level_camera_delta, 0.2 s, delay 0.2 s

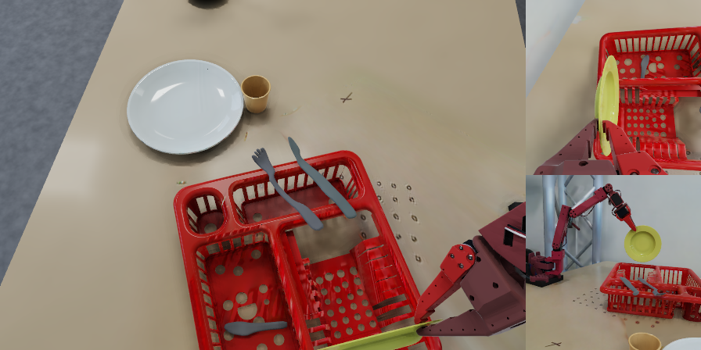R 139 372 54, -54 79 -28, -29 14 95, 2. Camera 568, 0 89 45, 100 0 0

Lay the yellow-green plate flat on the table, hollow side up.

R500497502499500502498
